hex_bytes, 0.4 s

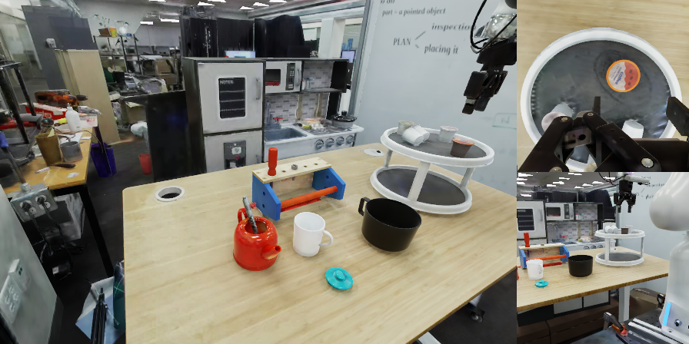R 584 148 671, -1 100 1, -86 0 -51, 71. Camera 454, 1 46 89, 100 -2 0

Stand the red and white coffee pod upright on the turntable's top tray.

8068057FF800800800349
